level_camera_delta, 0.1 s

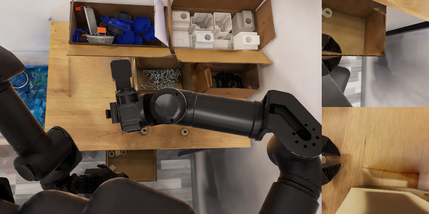R 14 851 179, -8 98 17, 98 4 20, 11. L 29 924 -24, 64 76 1, 3 -1 -100, 4. Camera 865, 15 96 23, 99 -15 0

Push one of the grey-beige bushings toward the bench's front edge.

R503501484495496498499 L500500501500500500496
